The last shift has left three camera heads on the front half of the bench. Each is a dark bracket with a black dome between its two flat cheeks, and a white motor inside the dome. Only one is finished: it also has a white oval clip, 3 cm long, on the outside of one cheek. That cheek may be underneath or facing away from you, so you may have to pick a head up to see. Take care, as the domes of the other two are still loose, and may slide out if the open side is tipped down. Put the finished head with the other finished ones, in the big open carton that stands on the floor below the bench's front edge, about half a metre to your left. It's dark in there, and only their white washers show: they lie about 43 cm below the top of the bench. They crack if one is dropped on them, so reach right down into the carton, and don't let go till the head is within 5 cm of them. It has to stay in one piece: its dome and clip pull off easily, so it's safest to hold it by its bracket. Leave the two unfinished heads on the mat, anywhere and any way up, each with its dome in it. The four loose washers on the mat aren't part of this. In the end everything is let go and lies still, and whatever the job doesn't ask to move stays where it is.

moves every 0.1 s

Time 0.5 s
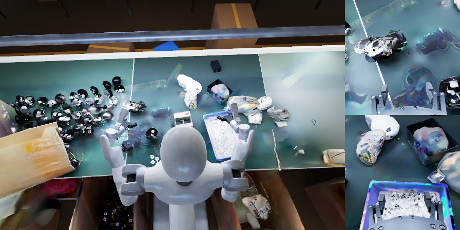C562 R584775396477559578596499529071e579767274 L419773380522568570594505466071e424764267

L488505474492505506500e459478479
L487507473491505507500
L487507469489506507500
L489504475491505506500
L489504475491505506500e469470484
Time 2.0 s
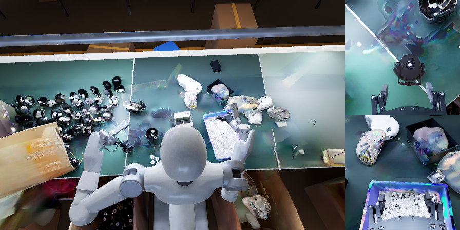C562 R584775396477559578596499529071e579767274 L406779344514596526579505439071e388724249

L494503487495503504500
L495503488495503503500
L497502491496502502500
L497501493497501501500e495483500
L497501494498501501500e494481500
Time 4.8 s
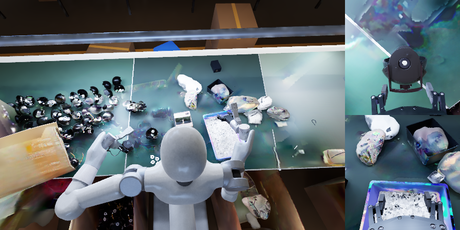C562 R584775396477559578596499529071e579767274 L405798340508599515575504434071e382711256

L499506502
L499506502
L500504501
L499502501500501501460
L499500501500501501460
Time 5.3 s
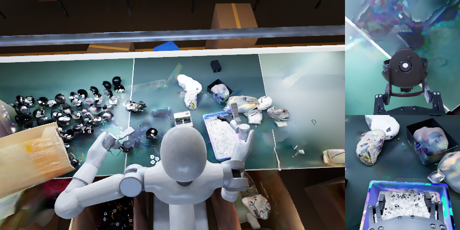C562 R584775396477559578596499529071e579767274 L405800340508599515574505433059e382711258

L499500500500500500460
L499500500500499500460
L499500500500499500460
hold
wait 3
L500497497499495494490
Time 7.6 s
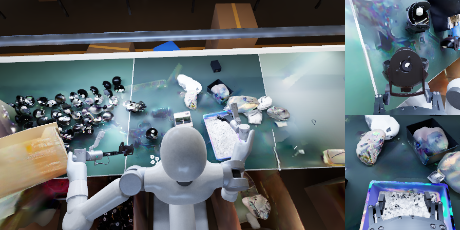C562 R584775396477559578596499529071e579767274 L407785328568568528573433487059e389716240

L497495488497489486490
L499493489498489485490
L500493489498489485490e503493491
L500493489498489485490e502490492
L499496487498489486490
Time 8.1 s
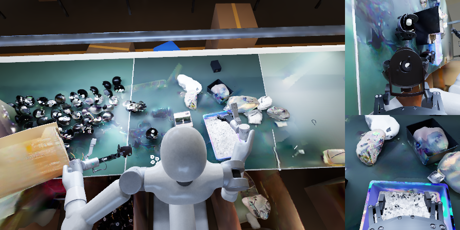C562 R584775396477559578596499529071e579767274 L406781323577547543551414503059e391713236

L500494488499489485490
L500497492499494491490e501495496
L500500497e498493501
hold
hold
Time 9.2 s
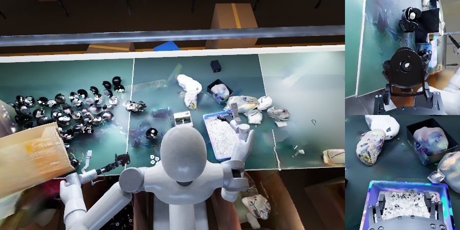C562 R584775396477559578596499529071e579767274 L405782309575546548546412513059e397708227

L496505471497499504490
L495507465496498505490
L498503478497498502490
L498504478497498502490e513500487
L496508472497499504490e516500485
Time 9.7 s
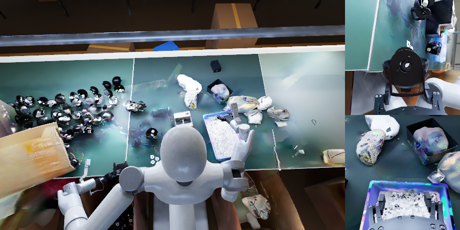C562 R584775396477559578596499529071e579767274 L404786295571554546551416520059e403704220

L494509469497498505490
L497504480498498503490
L497507479497498503490
L495513473496499505490
L494516468495498505490e515502489
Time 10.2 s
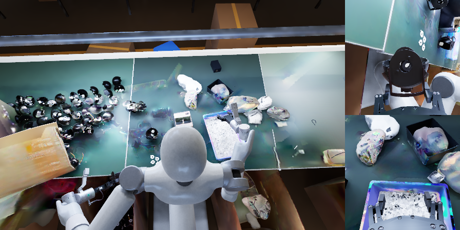C562 R584775396477559578596499529071e579767274 L401792279564563543558423527059e409702215

L497510480496499503490e512505492
L497511485497498503490
L495518479497498505490
L494523473495498505490
L497514484497499503490
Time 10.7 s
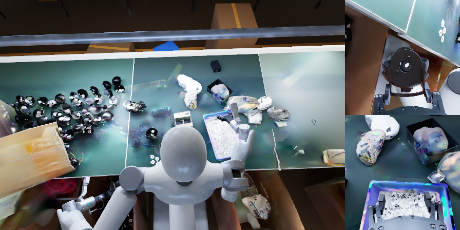C562 R584775396477559578596499529071e579767274 L399800268558571540562430535059e414704212

L497516488497499503490e507509497
L496525483496499505490
L495529481496498506490
L498517489497498503490
L498518491497499503490
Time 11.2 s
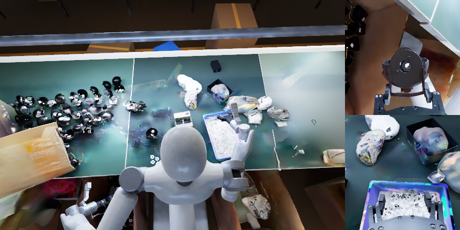C562 R584775396477559578596499529071e579767274 L398811260552578535567438541059e417708211

L496527487496499505490
L496532484495498505490
L498519491497499503490
L498519492497499503490e507514500
L497528487496499505490e509519500
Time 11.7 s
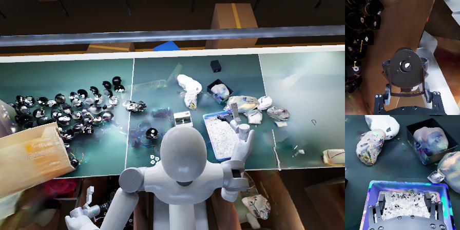C562 R584775396477559578596499529071e579767274 L396824252544585529571447547059e419714211

L497532487496498506490
L499519493497499503490
L499519493497500503490
L497528488495500505490
L498533486495499505490
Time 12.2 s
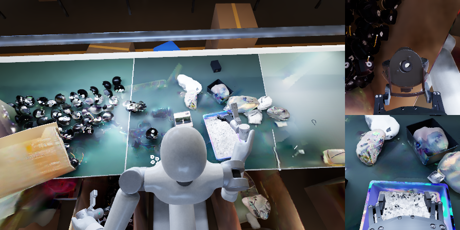C562 R584775396477559578596499529071e579767274 L394838245536591521574458552059e422722212

L500520493498499503490
L500520493497499503490e508515503
L497528488495499505490
L498533488495499506490
L500520494497500503490
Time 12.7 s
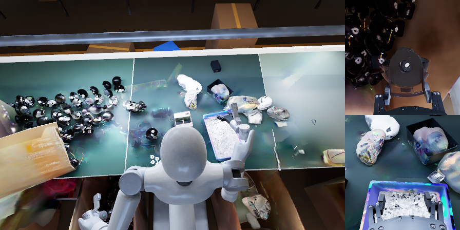C562 R584775396477559578596499529071e579767274 L393851239529595514577469556059e425730215

L501520494497499503490
L498528489495499505490
L500531488495499505490
L500521494497500503490
L501517496497500502490
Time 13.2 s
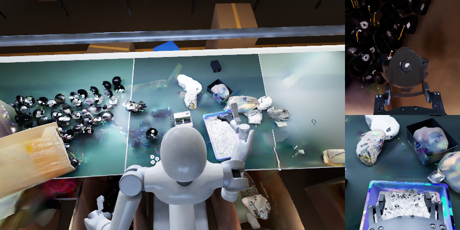C562 R584775396477559578596499529071e579767274 L392862234522597506578479559059e426737218

L499517495497500503490
L500516496498500503490
L501514496498500503490
L501511497
L501509498499500501490
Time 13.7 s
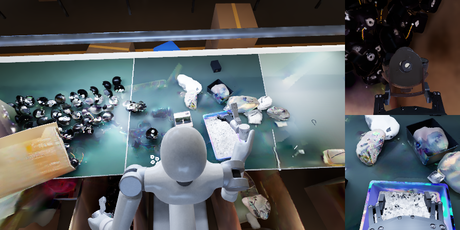C562 R584775396477559578596499529071e579767274 L392869231518598502579484560059e427741221

L500507498498500501490
L500506500
L501506499499500501490
L500506498
L501506499499500501490
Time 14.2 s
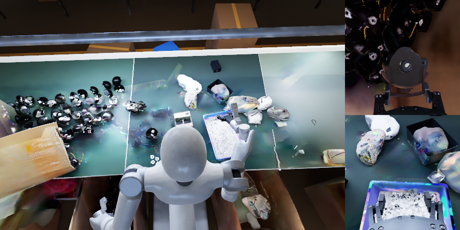C562 R584775396477559578596499529071e579767274 L392872229516599499579488560059e427743223

L501504500
L501502501
hold
hold
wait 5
L500513494497500503490
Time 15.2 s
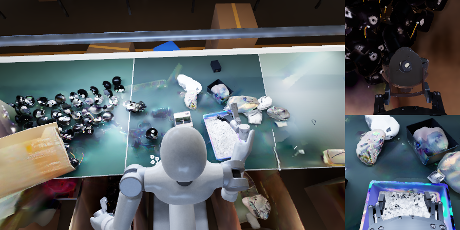C562 R584775396477559578596499529071e579767274 L392874229514599498579490560059e427744224

L499527488494500505490
L502523493496500503490
L501521494496500503490
L500522490495501505490
L501521492496500504490
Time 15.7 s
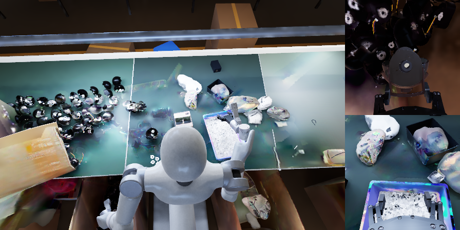C562 R584775396477559578596499529071e579767274 L392886223507599488580502560059e428752232

L502513496497500502490
L500511497497500502490
L500511496497500503490
L500510496497500503490
L501509497
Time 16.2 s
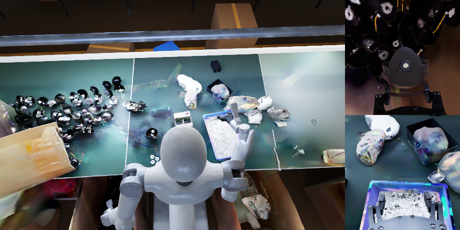C562 R584775396477559578596499529071e579767274 L392891220503599483580508560059e427756239

L501507498498500502490
L499505498
L501505498499500501490
L500505498498500501490
L499505498
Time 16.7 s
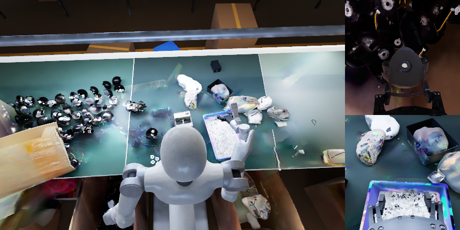C562 R584775396477559578596499529071e579767274 L393894219501598480580512559059e427759244

L498504500499500501490
L499501500
Le502500497
hold
L501500498
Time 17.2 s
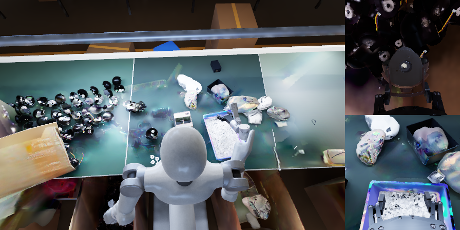C562 R584775396477559578596499529071e579767274 L393895219500598479580513559059e426760246

hold
hold
hold
hold
L499500500500500501514
L499500500500500500513
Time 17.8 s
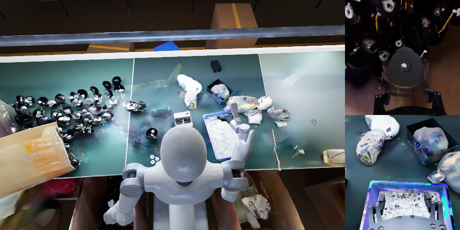C562 R584775396477559578596499529071e579767274 L393895219500598479580513559063e426760246

L500499499500500500510
L499500501e501499497
hold
hold
L499500503
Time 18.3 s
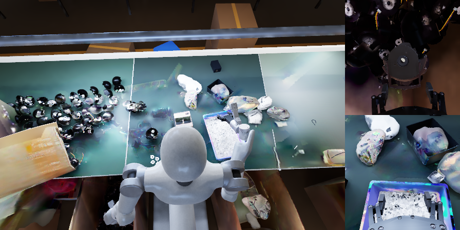C562 R584775396477559578596499529071e579767274 L393895219499598479580513559070e427759244

L499490504
L501479502
L501466501
L500458504500500499500
L498452506
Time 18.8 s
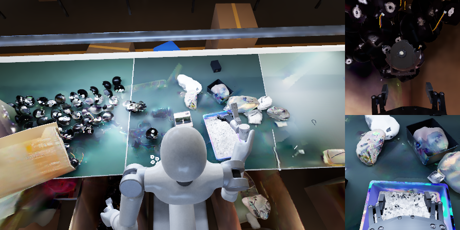C562 R584775396477559578596499529071e579767274 L392880223500598479580512559070e434749227

L496449506501501499500
L495448506
L495448505502501500500
L496448506
L496448505501501500500e509471480
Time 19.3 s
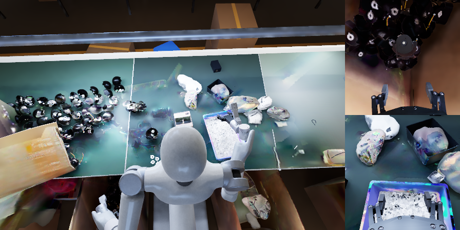C562 R584775396477559578596499529071e579767274 L390854227501598482580510559070e438733212

L496448508
L496448507501500500500
L496448507502501499500
L496448506
L497469502
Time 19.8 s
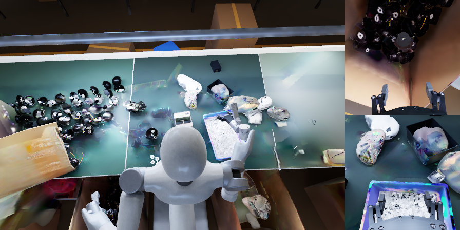C562 R584775396477559578596499529071e579767274 L387829231501599484581508558070e440719206

L499491500
hold
hold
hold
hold
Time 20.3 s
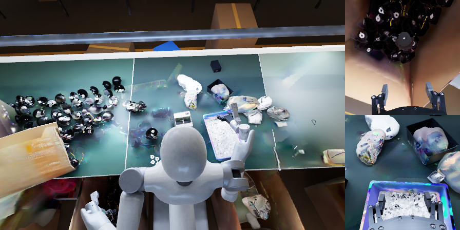C562 R584775396477559578596499529071e579767274 L387827231501599484581508558070e440718205

hold
hold
hold
hold
hold
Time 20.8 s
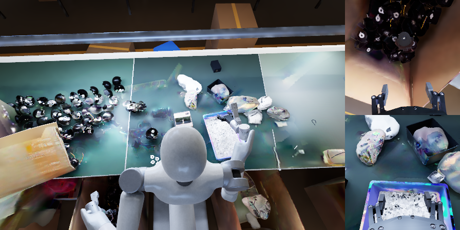C562 R584775396477559578596499529071e579767274 L387827231501599484581508558070e440718205

hold
hold
hold
hold
hold
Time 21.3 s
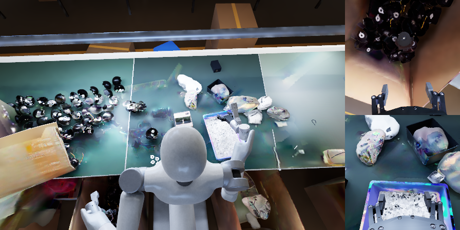C562 R584775396477559578596499529071e579767274 L387827231501599484581508558070e440718205

done
